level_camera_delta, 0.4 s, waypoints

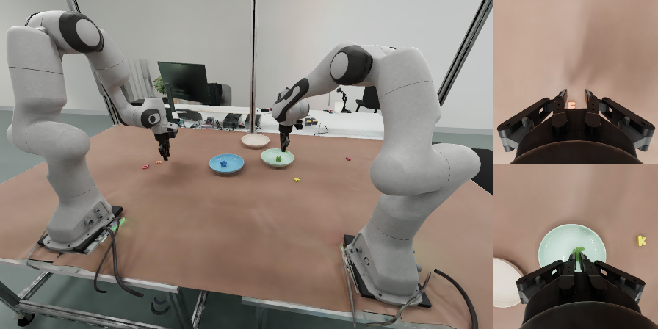R 216 538 1047, 0 100 0, 12 0 -99, 8. L -460 573 1014, 0 100 0, 9 0 -100, 38. Camera 625, 0 53 85, 100 0 0

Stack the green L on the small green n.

R479496500500500499492 L468505503500499499499
